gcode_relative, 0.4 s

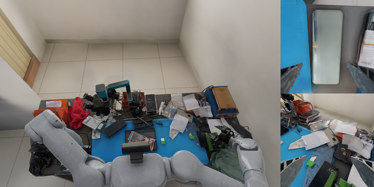R 257 -504 164, 72 40 -58, 50 -87 2, 82. L 215 371 44, 3 1 -100, 1 100 1, 82. Camera -127 -9 1244, 56 -4 -83, -8 -100 -1

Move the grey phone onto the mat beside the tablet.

T2 G91 G1 X-13.5 Y4.1 Z-1.9 A-0.5 B0.8 C-1.8 S82.6
